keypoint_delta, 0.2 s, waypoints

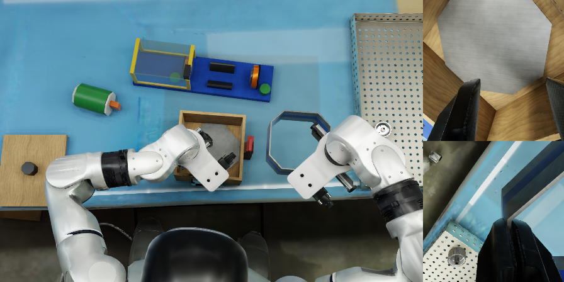R 200 792 144, -2 100 -5, -65 2 76, 3. L -25 888 191, 17 97 15, -74 23 -63, 46. Camera 955, 0 97 24, 100 0 0

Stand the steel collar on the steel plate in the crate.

R500500499496501505502501498 L494472492498501493499504493
